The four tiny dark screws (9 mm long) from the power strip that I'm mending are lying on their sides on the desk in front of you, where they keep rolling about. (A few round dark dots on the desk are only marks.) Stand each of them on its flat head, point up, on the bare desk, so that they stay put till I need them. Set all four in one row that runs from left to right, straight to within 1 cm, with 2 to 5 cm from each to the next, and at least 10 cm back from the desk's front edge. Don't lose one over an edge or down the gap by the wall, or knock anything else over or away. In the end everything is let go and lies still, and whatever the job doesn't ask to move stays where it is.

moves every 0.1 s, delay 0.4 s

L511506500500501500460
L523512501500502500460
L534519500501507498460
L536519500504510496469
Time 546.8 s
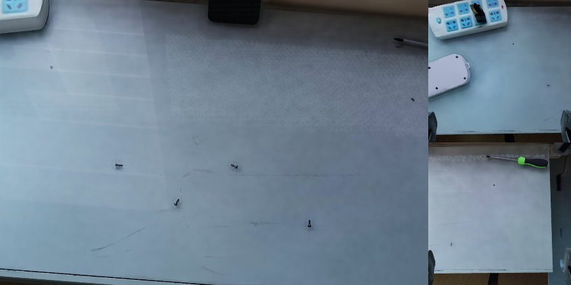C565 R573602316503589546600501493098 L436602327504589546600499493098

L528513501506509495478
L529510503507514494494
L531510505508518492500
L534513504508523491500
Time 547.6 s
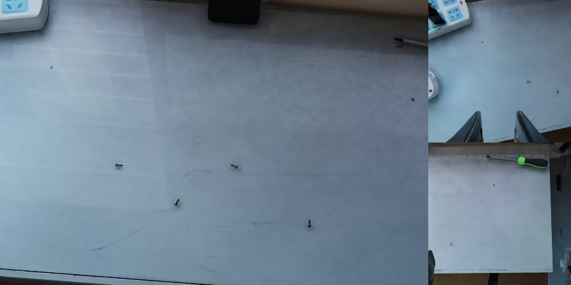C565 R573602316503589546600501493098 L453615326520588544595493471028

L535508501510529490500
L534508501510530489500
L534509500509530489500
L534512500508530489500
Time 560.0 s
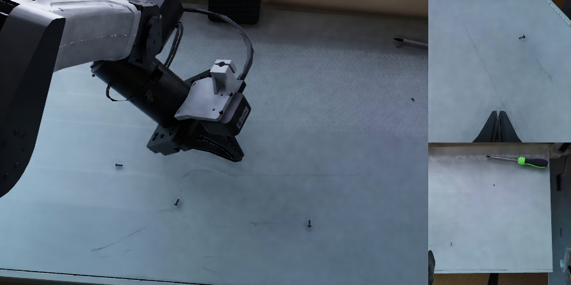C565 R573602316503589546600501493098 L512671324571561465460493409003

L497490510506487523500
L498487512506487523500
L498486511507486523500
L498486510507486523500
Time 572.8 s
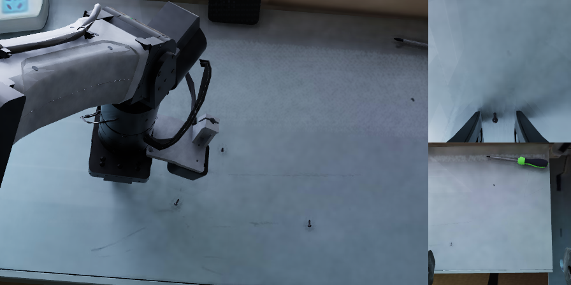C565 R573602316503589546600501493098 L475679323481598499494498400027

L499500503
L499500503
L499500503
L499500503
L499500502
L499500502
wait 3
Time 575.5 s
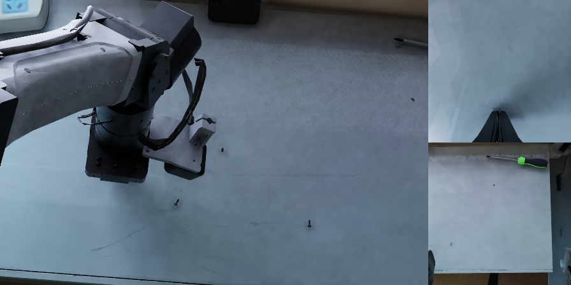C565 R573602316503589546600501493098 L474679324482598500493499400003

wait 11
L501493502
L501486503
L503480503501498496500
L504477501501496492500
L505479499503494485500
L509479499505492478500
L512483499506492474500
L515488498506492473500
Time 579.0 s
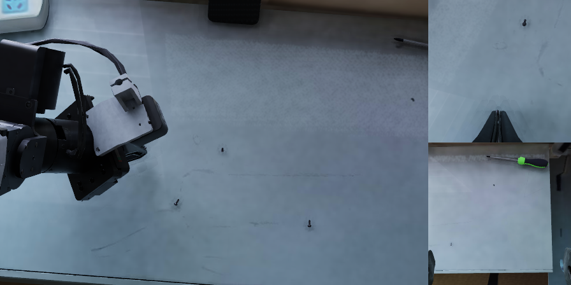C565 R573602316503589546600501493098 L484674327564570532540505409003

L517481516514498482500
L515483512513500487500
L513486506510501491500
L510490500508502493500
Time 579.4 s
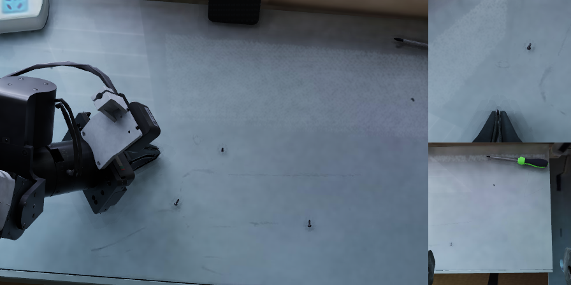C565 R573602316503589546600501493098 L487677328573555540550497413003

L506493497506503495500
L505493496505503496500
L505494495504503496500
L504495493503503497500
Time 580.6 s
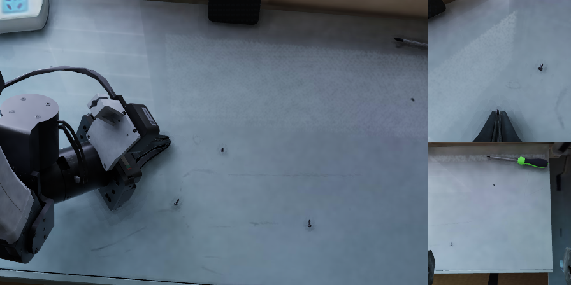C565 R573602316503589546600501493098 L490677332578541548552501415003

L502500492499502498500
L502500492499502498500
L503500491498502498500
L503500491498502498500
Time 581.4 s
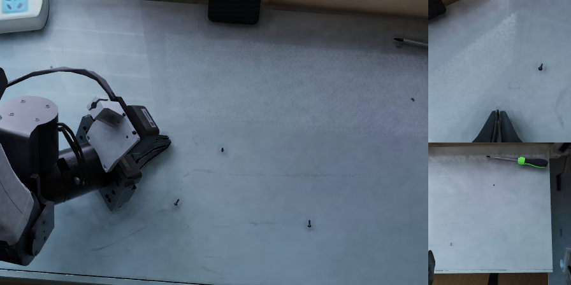C565 R573602316503589546600501493098 L490677332578540548552502415003

L503500491498502498500
L503500491498502498500
L502500492498502498500
L502500492498502498500
L502500493
L502500493
L503500493
L502500495
L502500496
L501500496
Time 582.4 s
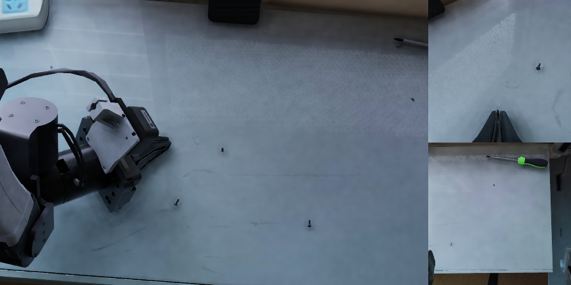C565 R573602316503589546600501493098 L490677331579540548552501414003

L502500496
L502500496
L502500497
L501500497
L501500497
L501500497
L502500496
L502500496500501500515
L502500496500501500515
L501500498500501500509
hold
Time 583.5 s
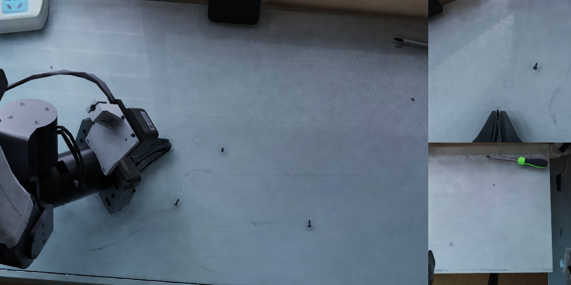C565 R573602316503589546600501493098 L490677330579540547551500414003

hold
hold
L501490500
L501480501
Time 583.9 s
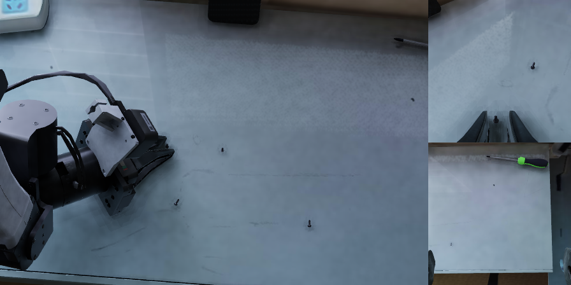C565 R573602316503589546600501493098 L490677330579539547551500414017

L502475499496499503510
L502473498494497506510
L502483494488494511505
L501494493482492515500
L498503492478489518500
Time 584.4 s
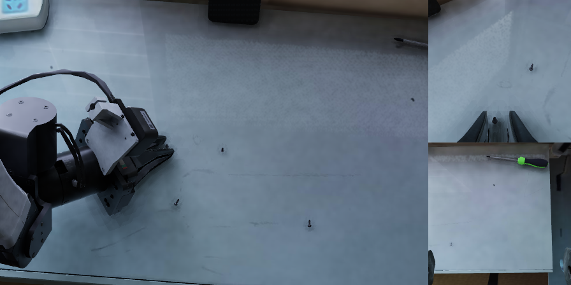C565 R573602316503589546600501493098 L490674330579540546551499414022

L495507491476488520500
L493509489476487520500
L492508489476487521500
L491505489477487521500
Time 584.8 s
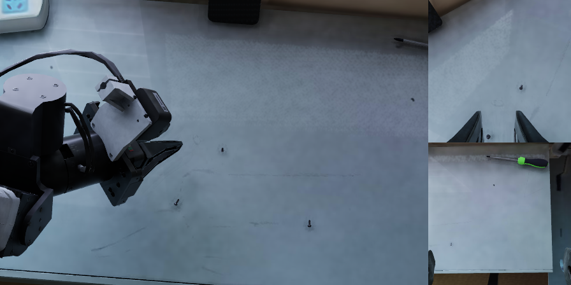C565 R573602316503589546600501493098 L493666329573552544554497416027

L491502490479487520500
L491501489480487520500
L491503488479487520500
L491504487478487521500
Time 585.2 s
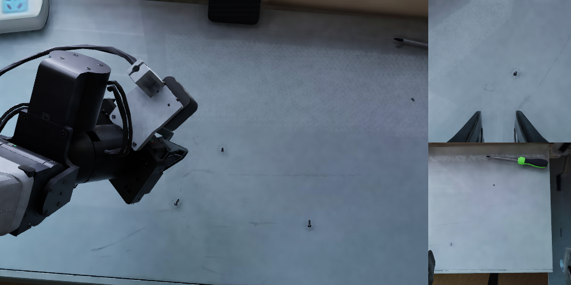C565 R573602316503589546600501493098 L494668326557574536562490422027

L491504486479487521500
L491502485480488521500
L491502484480488521500
L490501484480488521500
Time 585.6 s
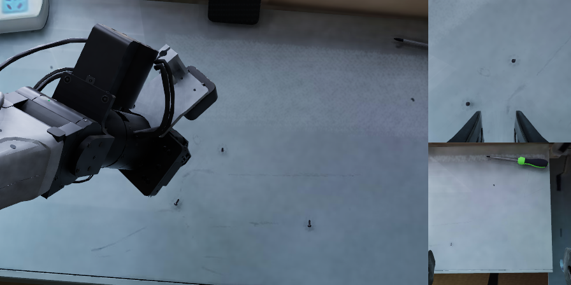C565 R573602316503589546600501493098 L494668324539589525571488430027

L491501484480488521500
L491501482480488521500
L491501481480489521500
L491500480482490519500
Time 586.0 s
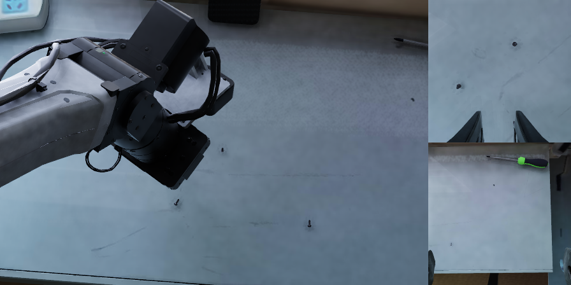C565 R573602316503589546600501493098 L494669321520598509579490439027

L490500481485492517500
L491500482490494513500
L492501485494496510500
L494501488497498507500
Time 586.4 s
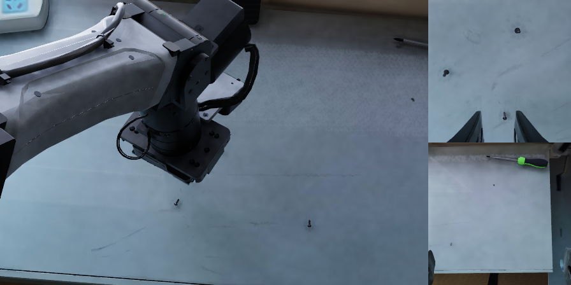C565 R573602316503589546600501493098 L495672318503600492586493449027

L495503491498499505500
L494505492498499505500
L494506493498499505500
L494507494499500505500
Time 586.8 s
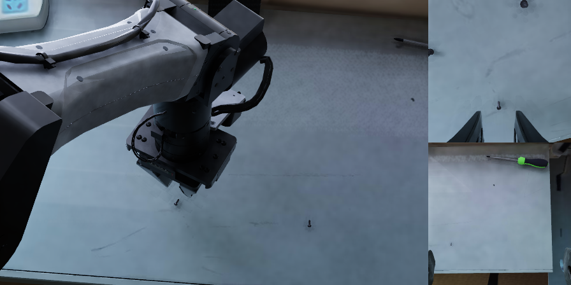C565 R573602316503589546600501493098 L495673315496599484588496453027

L495505495500500504500
L495504496500500504500
L495502497500500503500
L495501497500500503500
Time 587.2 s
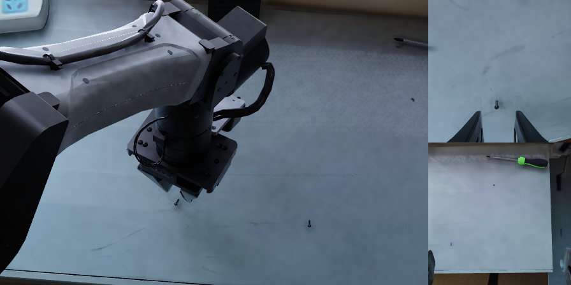C565 R573602316503589546600501493098 L494674313495598483589496454027

L495501497500500503500
L495501497500500504500
L495500497500500504500
L495500497500500504500
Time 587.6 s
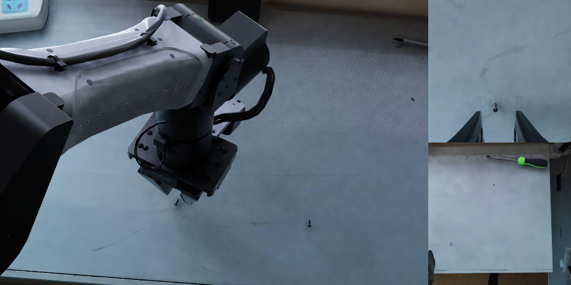C565 R573602316503589546600501493098 L495675313495598483589497454027

L495500497500500504500
L495500497500500504500
L495500497500501503500
L495500497500501503500
L495500497500501503500
L495500497500501504500
L495500497500501504500
L495500497499500503500
L495500497499500503500
L495500497
L495500497
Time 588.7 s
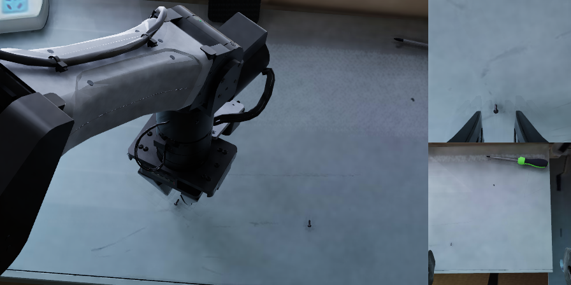C565 R573602316503589546600501493098 L494675313494598483589497454027

L495500497
L495500497
L495500497
L496500497
L497500497
L498500498
hold
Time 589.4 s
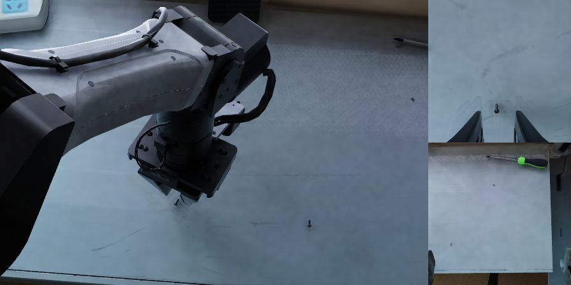C565 R573602316503589546600501493098 L494675313493598484589498454027

hold
hold
L500503498
L500505498
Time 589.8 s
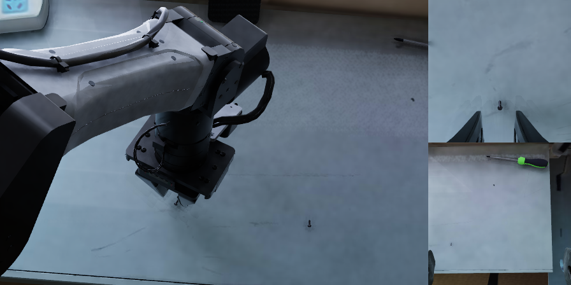C565 R573602316503589546600501493098 L493675313492598483589499454027

L500505498
L502506500
L503506501
L504507502
L504506503
L504505504502500498500
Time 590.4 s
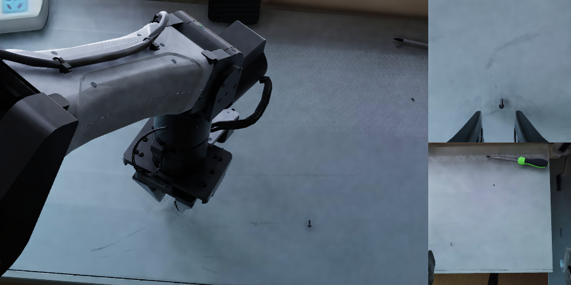C565 R573602316503589546600501493098 L492676311490598481589500454027

L504504504502500498500
L504503504
L504503504
L504502504
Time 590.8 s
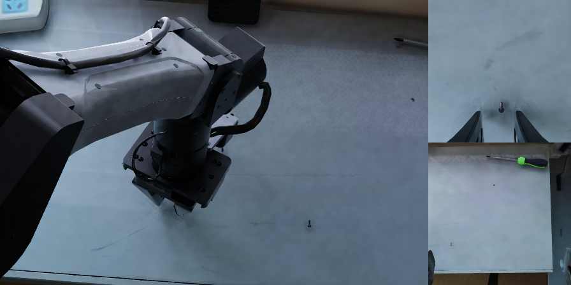C565 R573602316503589546600501493098 L492678311490598481589500454027

L504502503
L504501503
L504501503
L504501503
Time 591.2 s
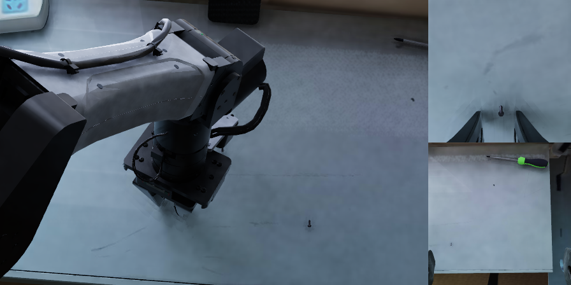C565 R573602316503589546600501493098 L492679311491598481589500454027

L504501503
L503501503
L503501503
L502500502
L502500502
L502500502
L502500502
L502500501
L502500501
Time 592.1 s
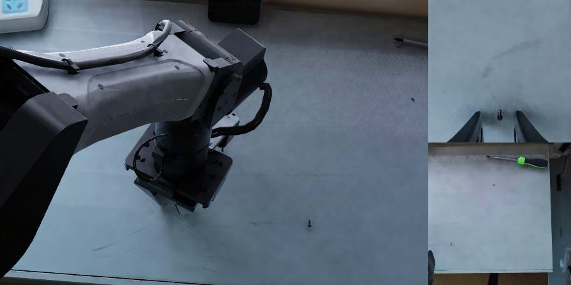C565 R573602316503589546600501493098 L493679311491598482589500454027

L502500501
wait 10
L500500501501500499495
L500500501501500500495
L500500501501500500495
L500500500501500500495
L500501500500500500495
L500501500500500500495
L499502500500500500495
L499503499500500500495
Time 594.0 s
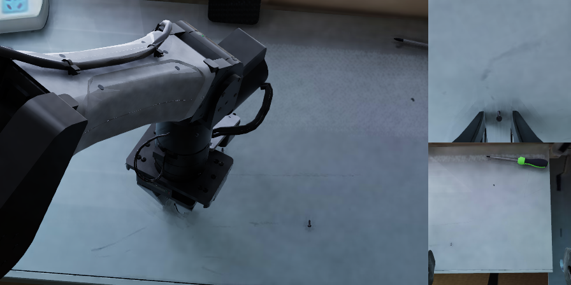C565 R573602316503589546600501493098 L493679311491598483589500454020

L499503499500500500495
L499503499500500500495
L498503499499500500495
L498503498499500500495
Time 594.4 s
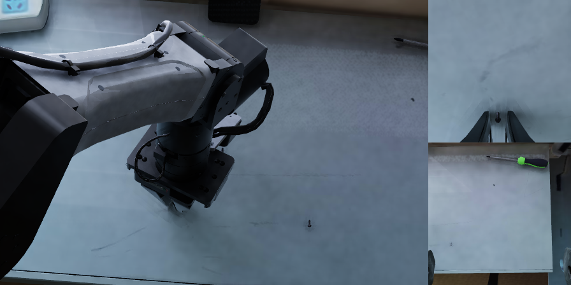C565 R573602316503589546600501493098 L493679312492598483589500454013

L498503498499500501495
L497503498
L497502498
L498500498
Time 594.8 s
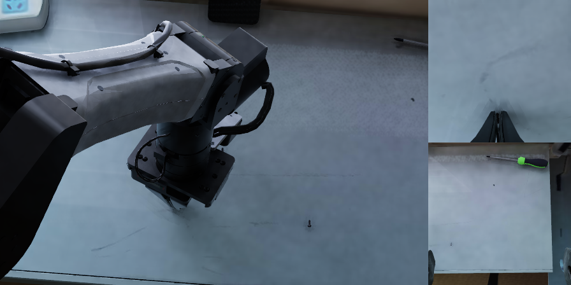C565 R573602316503589546600501493098 L493679312492598484589499454003

L498500498499500501508
L498500498
L498500498
L498500498
L498500498
L498500498
L498500498
L498500498
L498501498
L498500498
L498500498
L498500498
L498500498
L498500498
L498500498
L498500498
L498500498
L498500498
L498500498
L498500498
L498500498
L498500498
L498500498
L498500498
L500500500
hold
L501494502
L501487502
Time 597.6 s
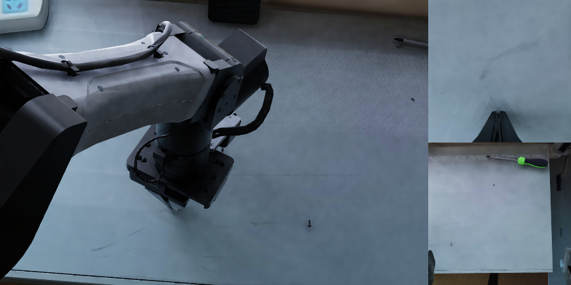C565 R573602316503589546600501493098 L493679311491598482589500454003

L504481506506499497500
L507475512512499495500
L511474518520498491500
L512476521525497489500
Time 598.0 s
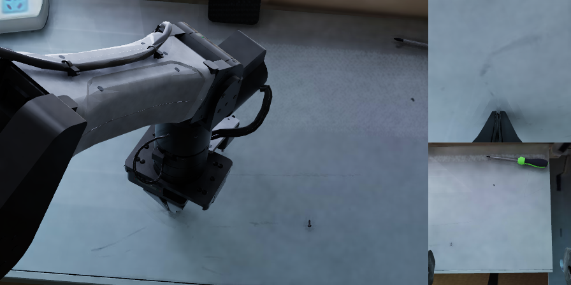C565 R573602316503589546600501493098 L492678310490598481589500454003

L513481524529496487500
L516485529531496487500
L518486532533496486500
L521484535534495485500
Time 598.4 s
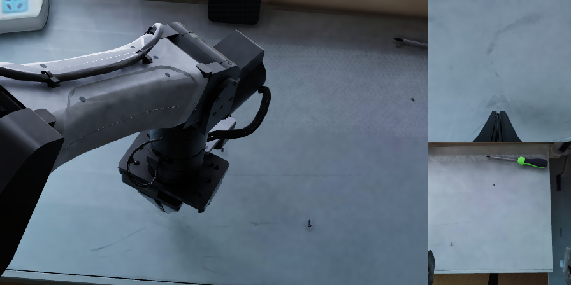C565 R573602316503589546600501493098 L491674309492599488589502454003

L521482536535495484500
L522480538535495483500
L523479538536495483500
L524477539536495482500
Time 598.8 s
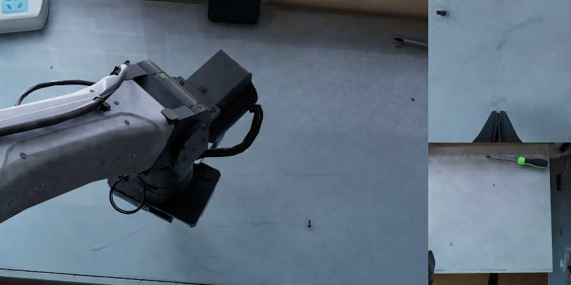C565 R573602316503589546600501493098 L490674310498600510590506457003

L524476539537495482500
L524473539537494481500
L525471540537494481500
L526468540538494480500
